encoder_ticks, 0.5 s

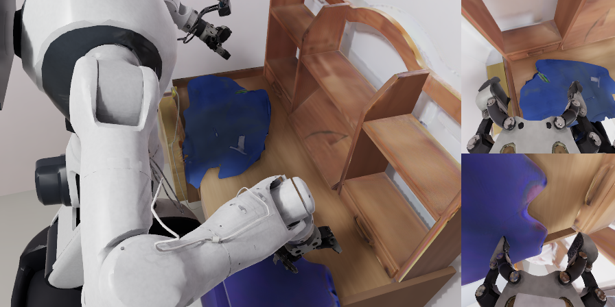R joints -103 -14 82 -117 -80 -38 40, 344 -386 75, 39 0 -92, 92 0 39, 120. L joints 109 -80 -122 -133 52 -29 -62, 356 347 210, 78 -21 -59, -26 -97 1, 120. Camera 49 -735 833, 19 68 -71, 96 -28 0
880,1890,2981,712,1134,1611,2507,120,3286,1134,665,537,2639,1719,1347,120

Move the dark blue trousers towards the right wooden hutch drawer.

986,1843,2919,749,1126,1558,2522,120,3286,1134,665,537,2639,1719,1347,120
